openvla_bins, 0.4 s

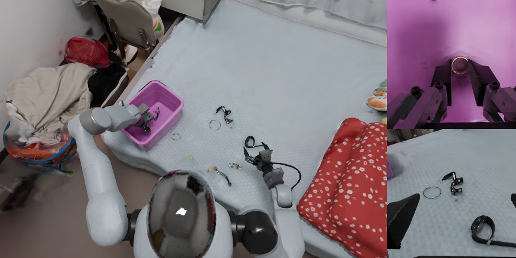R 302 79 1200, -26 -70 66, 96 -23 13, 98. L -276 2 1444, 14 27 95, 73 63 -28, 21. Camera 1337, 2 -42 -91

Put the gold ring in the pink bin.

128 128 128 128 128 128 255 128 129 128 128 129 129 89
